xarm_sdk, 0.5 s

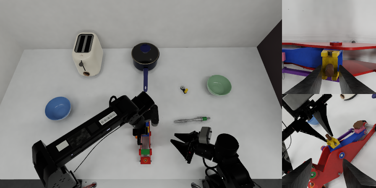R 178 -131 154, 42 86 -28, 64 -50 -58, 42. L 231 -7 114, -4 -28 -96, -100 -2 5, 20. Camera 56 -1 805, 44 1 -90, 0 -100 -1
right.set_servo_cartesian([178.0, -131.1, 154.5, -115.4, -49.8, -6.0])
right.set_gripper_position(404)
left.set_servo_cartesian([231.0, -7.4, 114.3, 177.0, -16.3, -88.3])
left.set_gripper_position(195)

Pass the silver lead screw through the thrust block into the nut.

right.set_servo_cartesian([223.0, -198.8, 131.8, -157.4, -53.3, 17.4])
right.set_gripper_position(320)
left.set_servo_cartesian([217.8, 12.6, 172.8, 176.8, -27.4, -85.6])
left.set_gripper_position(200)
